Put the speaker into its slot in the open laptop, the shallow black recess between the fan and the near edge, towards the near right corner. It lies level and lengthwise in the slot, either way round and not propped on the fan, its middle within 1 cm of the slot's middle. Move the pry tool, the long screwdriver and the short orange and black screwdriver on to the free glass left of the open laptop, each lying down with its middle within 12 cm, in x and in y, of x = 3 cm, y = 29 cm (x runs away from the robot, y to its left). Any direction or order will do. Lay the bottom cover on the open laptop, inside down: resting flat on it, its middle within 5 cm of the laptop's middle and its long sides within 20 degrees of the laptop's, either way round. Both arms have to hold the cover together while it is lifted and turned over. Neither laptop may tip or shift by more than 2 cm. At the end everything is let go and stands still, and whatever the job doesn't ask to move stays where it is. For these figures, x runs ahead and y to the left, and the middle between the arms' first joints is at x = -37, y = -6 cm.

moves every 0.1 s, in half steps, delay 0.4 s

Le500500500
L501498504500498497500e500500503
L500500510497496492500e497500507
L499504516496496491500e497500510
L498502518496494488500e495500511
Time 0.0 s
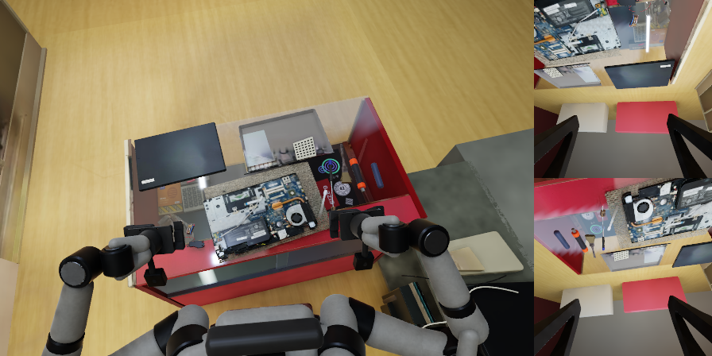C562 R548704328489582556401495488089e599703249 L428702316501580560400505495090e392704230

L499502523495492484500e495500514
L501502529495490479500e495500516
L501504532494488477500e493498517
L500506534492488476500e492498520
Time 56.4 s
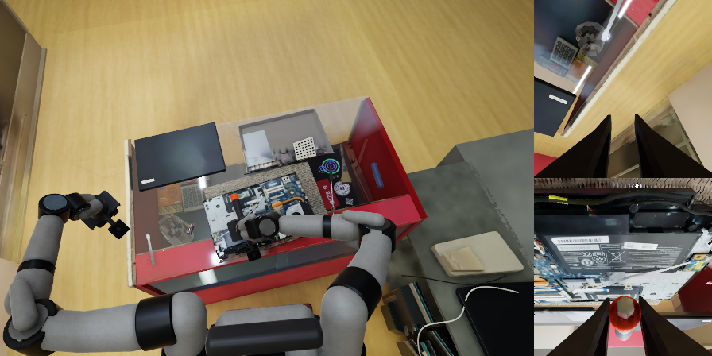C562 R471774345486590541406502465028e561697312 L369741338487598511435500424023e391663256

R433500472498496501490
R431500473
R434498474501496502490
R433496472
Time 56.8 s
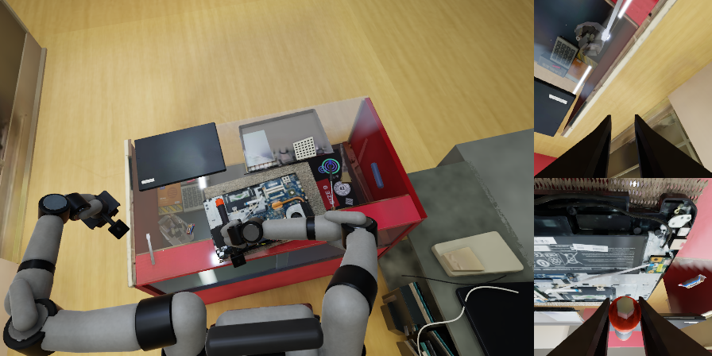C562 R458774340485590540407501463028e551701314 L369741338487598511435500424023e391663256

R433500472500496500490
R435498475
R432496470500496503490
R431498469
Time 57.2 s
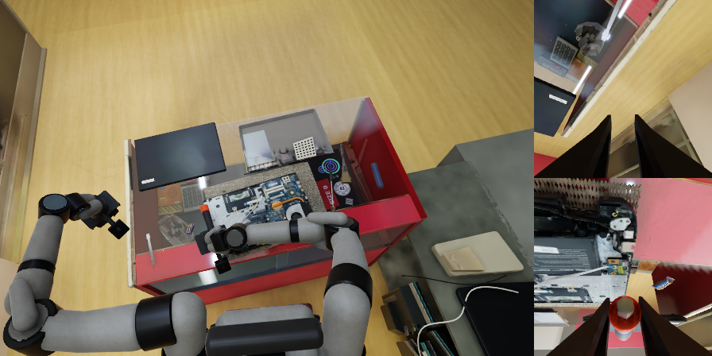C562 R447774335484590540408501461028e543705315 L369741338487598511435500424023e391663256

R436498472501496502490
R432496475
R430500474501496502490
R437500474
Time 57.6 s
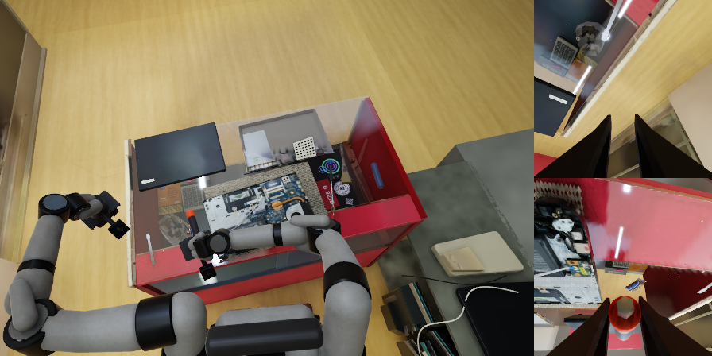C562 R435774330484591539409501459028e532708315 L369741338487598511435500424023e391663256

R437510471
R435524475501496502490
R446524477
R446526477
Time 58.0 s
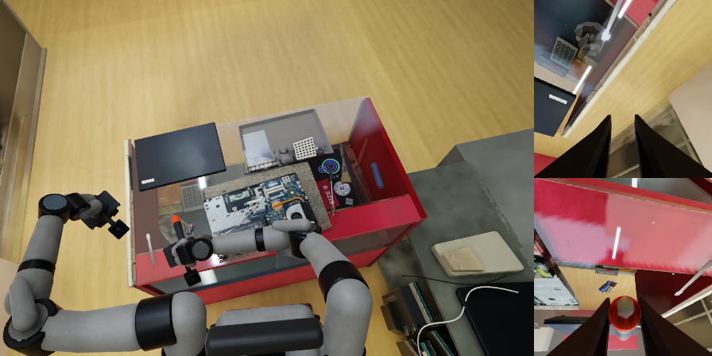C562 R421775325483591538409501458028e519711312 L369741338487598511435500424023e391663256

R446538477
R456536480
R472528486
R484528495
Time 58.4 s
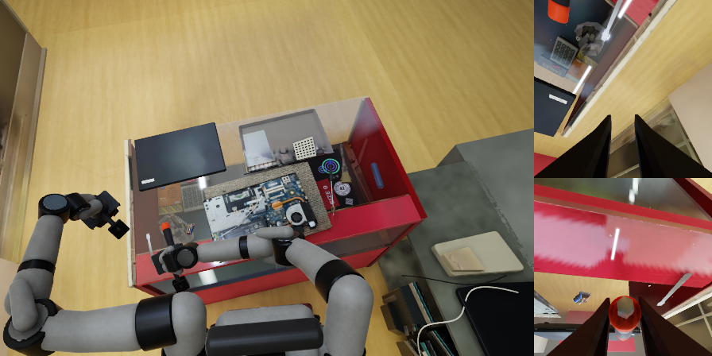C562 R411781321483591538410502457028e508713308 L369741338487598511435500424023e391663256

R490518500501500502516
R494506499501500502516e497512492
R497500500501500502514e502510496
hold
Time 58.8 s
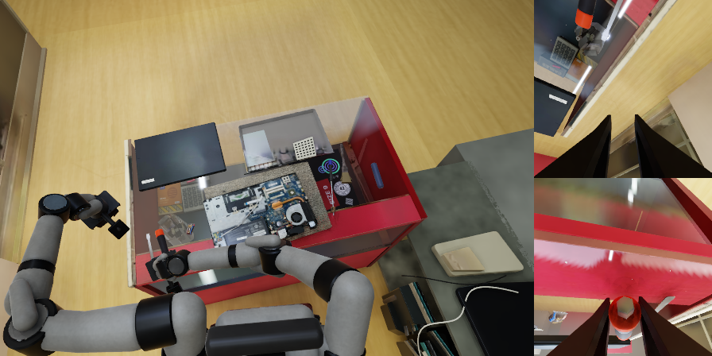C562 R406788318483591538410502456028e501715303 L369741338487598511435500424023e391663256

hold
hold
hold
R500480500
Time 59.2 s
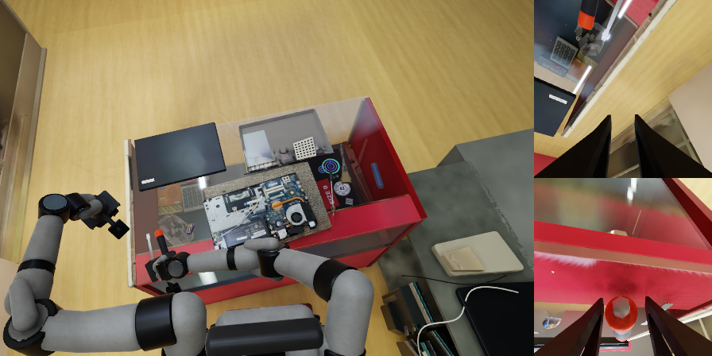C562 R404790317482590539410501456041e500716302 L369741338487598511435500424023e391663256

R500464500
R497458502
R500476503
R502484503
R505484504
R502480503e507506503
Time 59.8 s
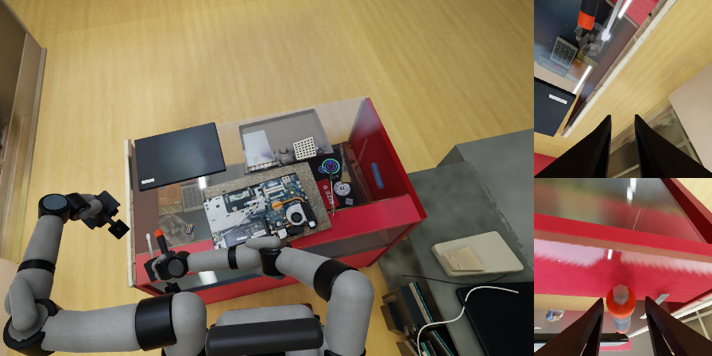C562 R404786317482590539410501456042e501716303 L369741338487598511435500424023e391663256

R498480501e506506501
R500488500
R503490500
R501486502
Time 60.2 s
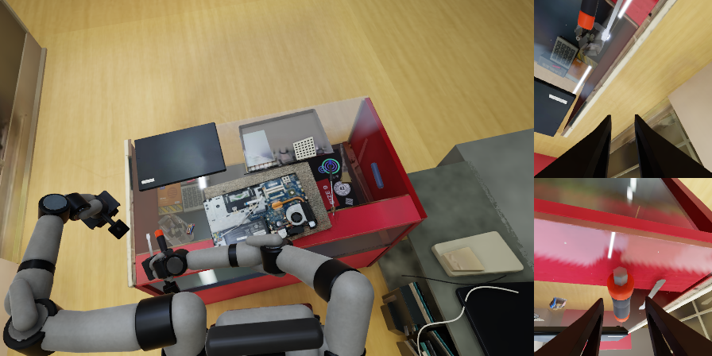C562 R404782317482590539410501456042e502715304 L369741338487598511435500424023e391663256

R500484503
R501490502
R501496502
hold
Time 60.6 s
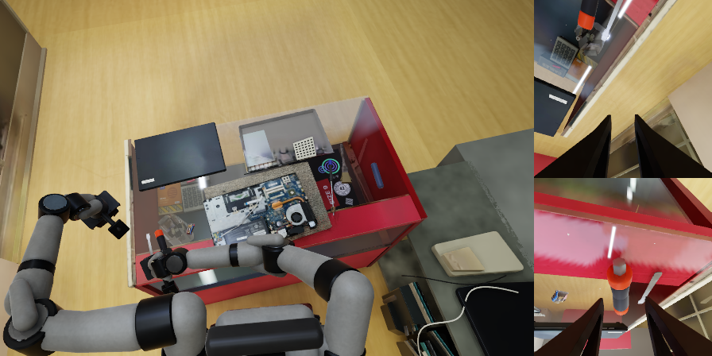C562 R404780317482590539410501456042e502716304 L369741338487598511435500424023e391663256

hold
hold
R526494516499502498500
R552492531499504498500
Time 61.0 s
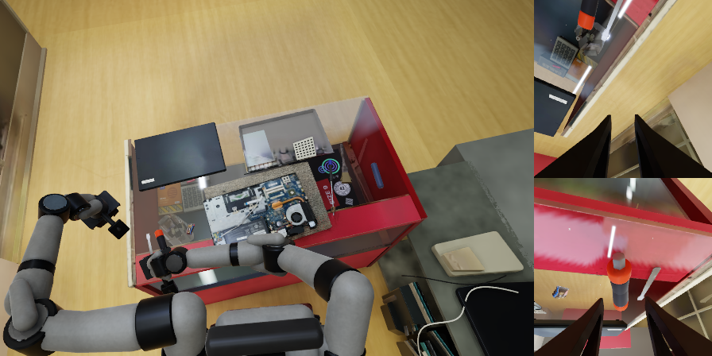C562 R404778317481590539410500456042e503715305 L369741338487598511435500424023e391663256

R560496538502506499500
R564502538500508497500
R566498536499508498500
R557494538500506500500
R561498537502506499500
R563498536500508500500
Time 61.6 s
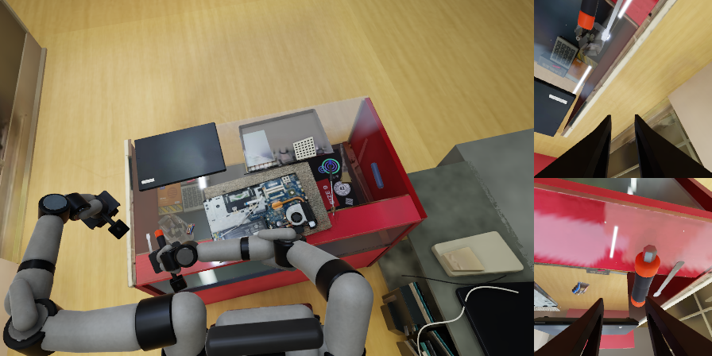C562 R413777322483591539409501458042e511715308 L369741338487598511435500424023e391663256

R557498535500508500500
R559502537500508500500e548478515
R560500535500506500500e551474513
R556496536501506502500
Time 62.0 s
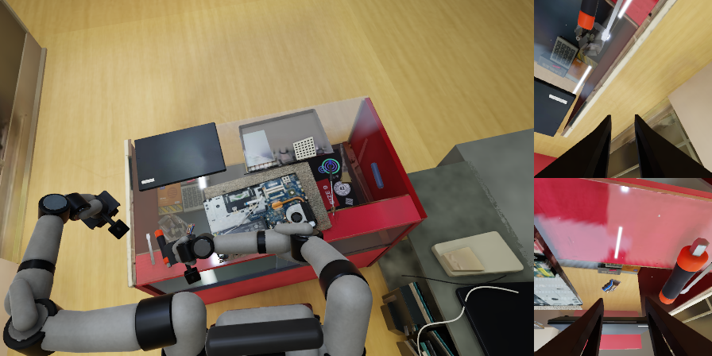C562 R425775328484591539408501461042e522715312 L369741338487598511435500424023e391663256

R556502533500506500500
R559500534498506501500
R555496535500506500500
R557498535500506500500
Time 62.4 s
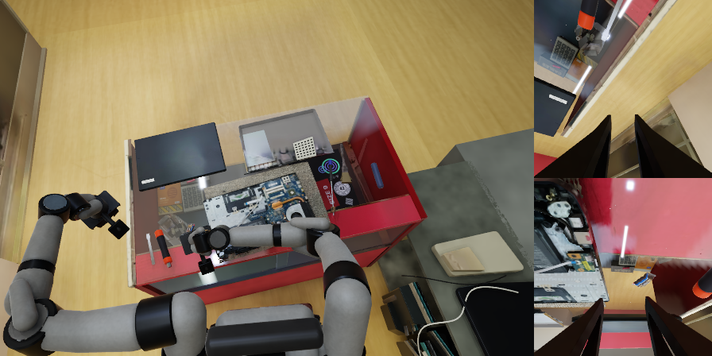C562 R437775336487590541406502466042e533711314 L369741338487598511435500424023e391663256

R558500532498506501500
R553500533
R556500533500506500500
R558498532501506502500
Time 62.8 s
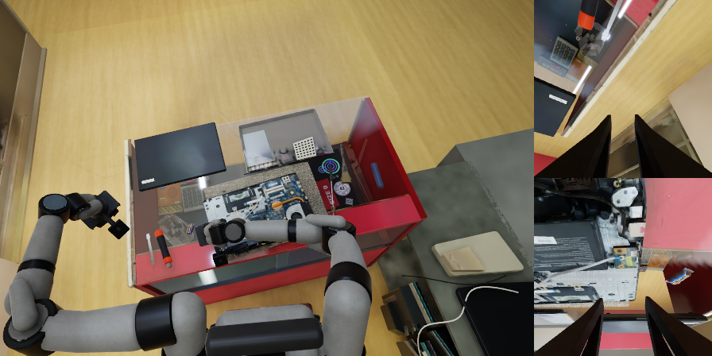C562 R447775342489591541404502471042e541709314 L369741338487598511435500424023e391663256

R553498533
R556500533500506500500
R559498534498506501500
R552496531500506503500
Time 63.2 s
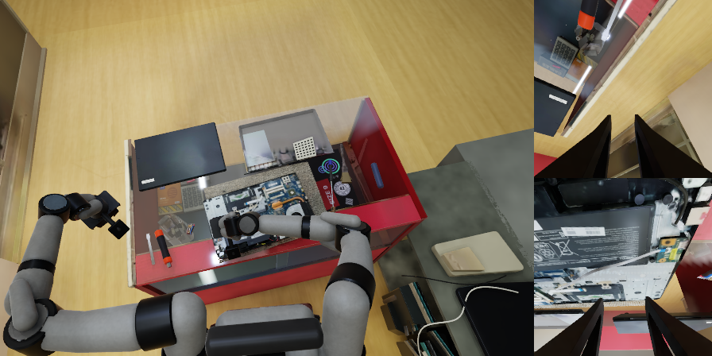C562 R458776348491591541403502474042e550706314 L369741338487598511435500424023e391663256

R556498533500506500496
R556498533500506500500
R553496533
R556498533501506502500
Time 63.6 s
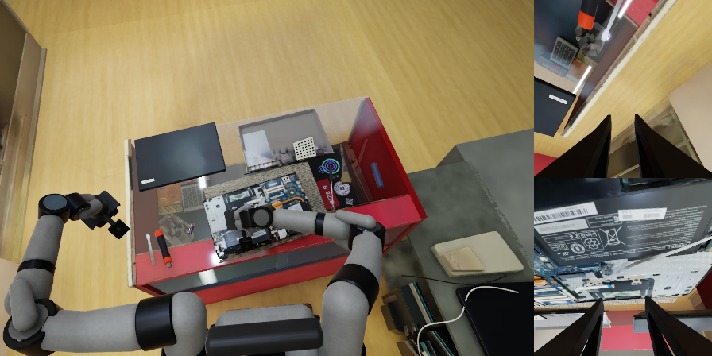C562 R470776354492591541402501478042e557703312 L369741338487598511435500424023e391663256

R559500534498506501500
R556500533498506501500
R559498537500506500500
R563500536500508500500
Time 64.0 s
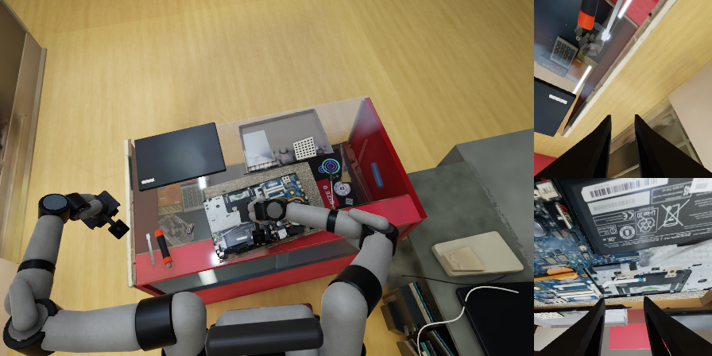C562 R483775362494591542401502483038e564699310 L369741338487598511435500424023e391663256

R559500534500508500500
R560500535500506500500
R560500535500506500500
R559500537500506500500
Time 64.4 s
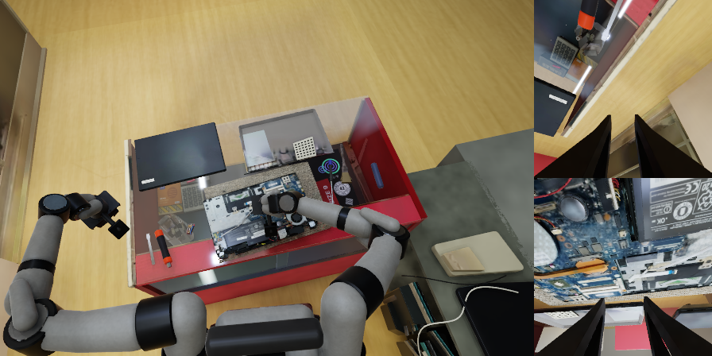C562 R494775368495591541401501486038e569696308 L369741338487598511435500424023e391663256

R559500537500506500500
R560500535501506502500
R559498534501506502500
R563498536502506499500
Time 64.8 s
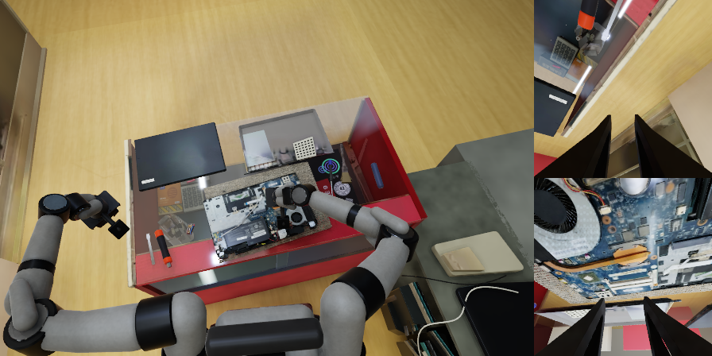C562 R506775374497591541400501491038e572693307 L369741339487598511435500424023e391663256

R563498539502506499500
R556498536502506499500
R559500534500506500495
R560500535500506500495
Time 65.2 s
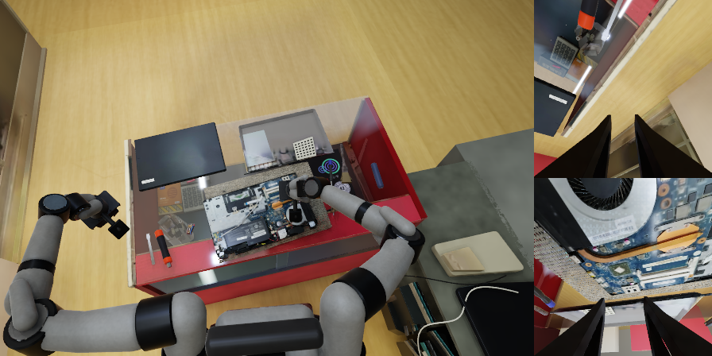C562 R516775380498591541400500495038e575692305 L369741339487598511435500424023e391663256

R557498535502506499500
R556500533500506500500
R557502535500506500500
R555500535502506499500
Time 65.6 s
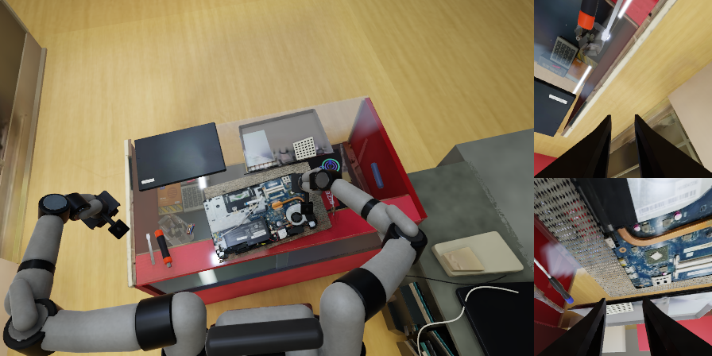C562 R527775386500591541400500499036e575691305 L369741339487598511435500424023e391663256

R543506528
R536510526
R536512523500502503500
R528514514
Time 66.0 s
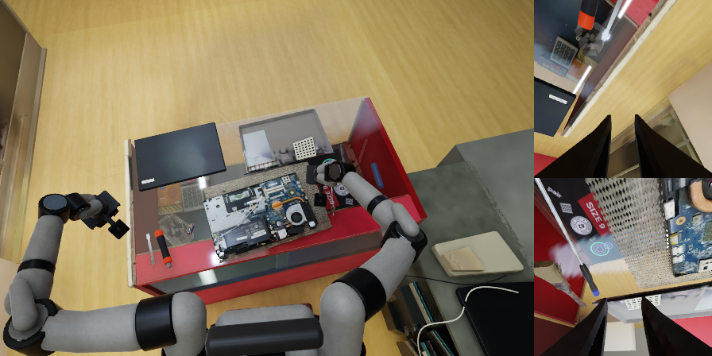C562 R541775394503591541400502505034e575690306 L369741339487598511435500424023e391663256

R513512508
R506514508
R506516508
R508518504
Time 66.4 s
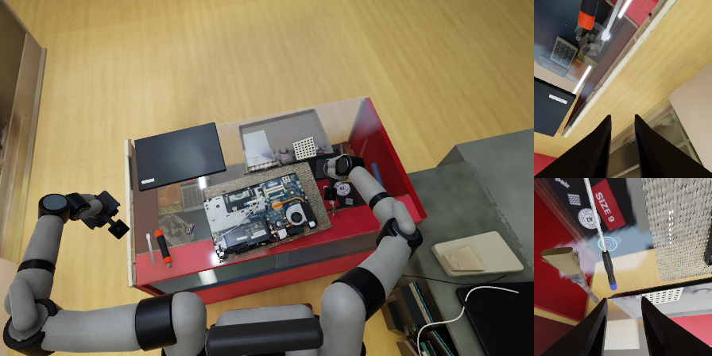C562 R551775400504591542400501507034e573692308 L369741339487598511435500424023e391663256

R504516502
R502514503
R502512503
R504512502
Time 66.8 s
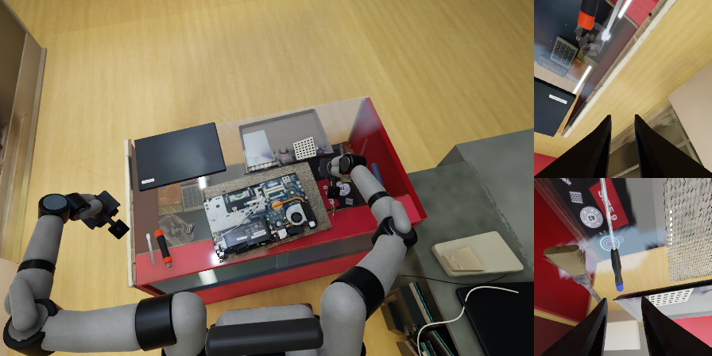C562 R554777402504591542400501507034e571693309 L369741339487598511435500424023e391663256

R506514501
R501510502
R497506500
R494504499
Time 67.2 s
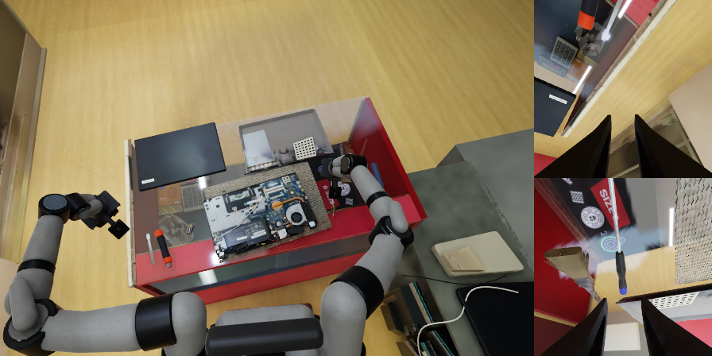C562 R555779403504591542400501507034e569694310 L369741339487598511435500424023e391663256

R497504500
R497504500
R497504500
R498504497
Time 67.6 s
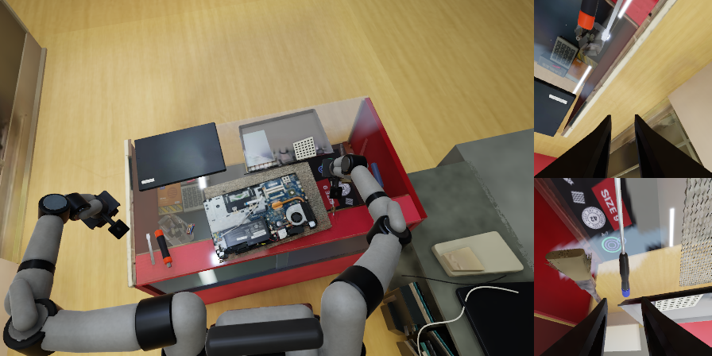C562 R556780403504591541400501507034e569695310 L369741339487598511435500424023e391663256

hold
hold
hold
hold
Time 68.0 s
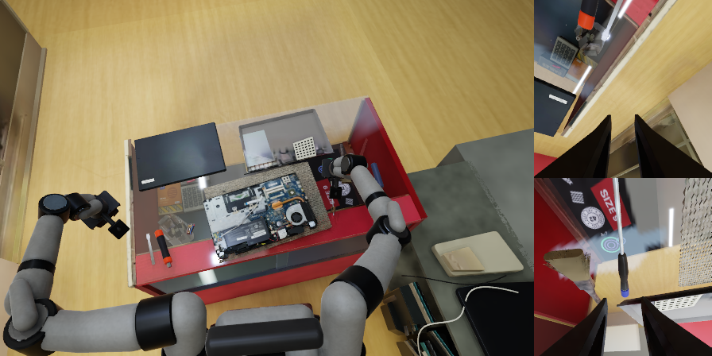C562 R556780403503591541400501507034e568695310 L369741339487598511435500424023e391663256

R500522507502496499500
R501544514502492499500
R495556506
R486554501
R490532503
R494516502
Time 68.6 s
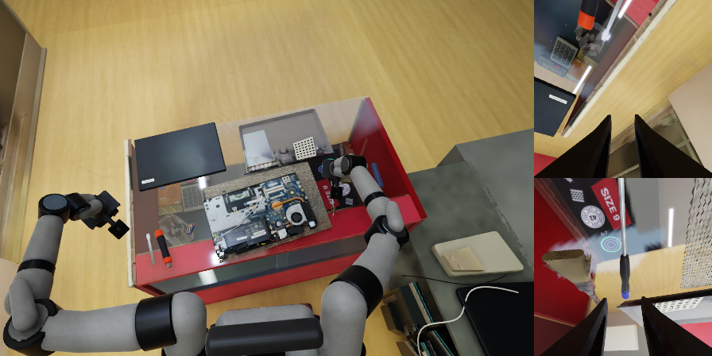C562 R557782404503591542400502504034e567696311 L369741339487598511435500424023e391663256

R497504502501500502492
R498504501500500500492
R500504500500500500485
R503504498500500500485
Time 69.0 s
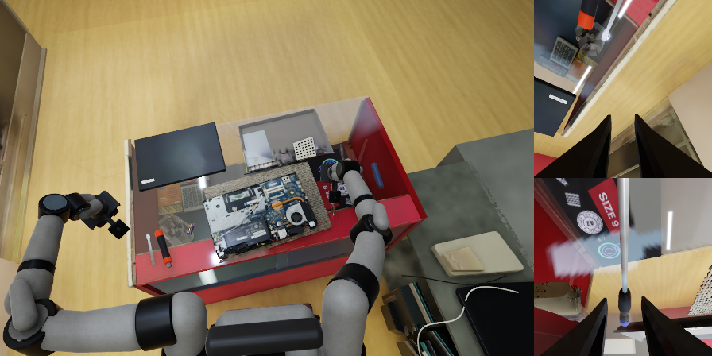C562 R556791404502591541400501503034e560701314 L369741339487598511435500424023e391663256

R505504496499500498487
R502504499500502500491
R502502499500502500492
R503504498500500500492
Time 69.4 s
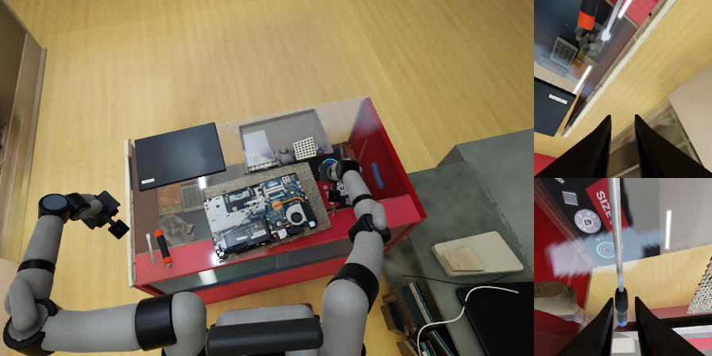C562 R555791405501591542400500502017e559702314 L369741339487598511435500424023e391663256

R503502500500500500495
hold
R503476498
R503450498
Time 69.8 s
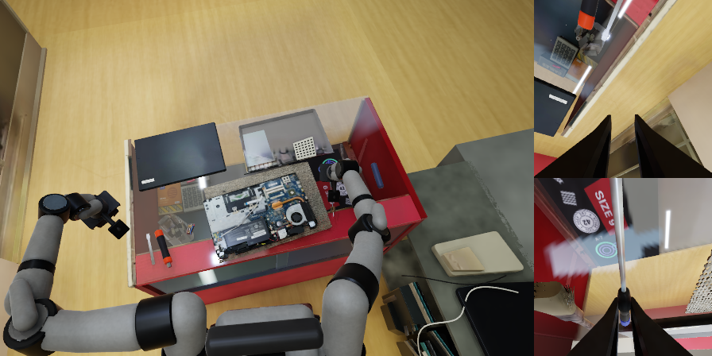C562 R555791405501591542400500502011e559702314 L369741339487598511435500424023e391663256

R507428503
R508412514
R504438512
R500474507
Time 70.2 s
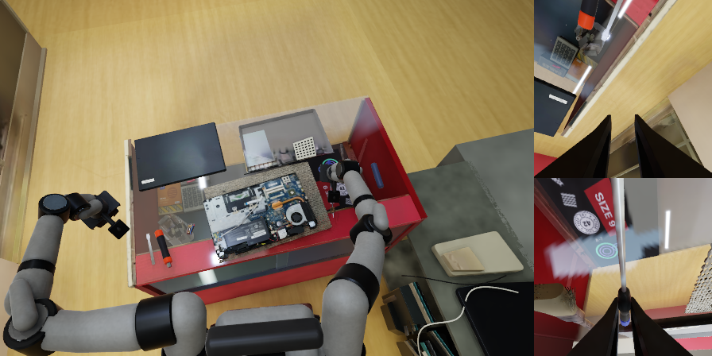C562 R555791404501591541400500503011e561701314 L369741339487598511435500424023e391663256

R497496500
R494496499
R494494502
R494492502
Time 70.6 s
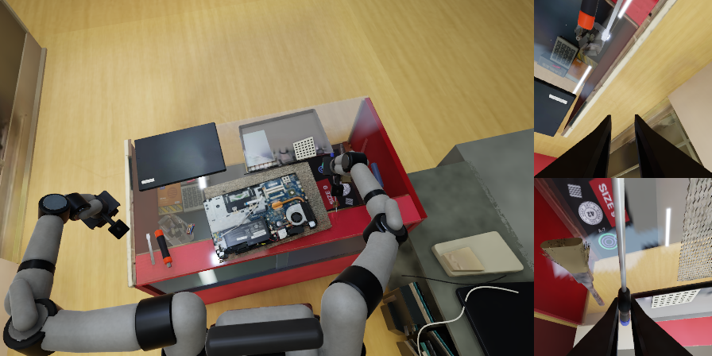C562 R556779405501591542400500503011e566694312 L369741339487598511435500424023e391663256

R495494504
R494496502
R500496503
R502496503
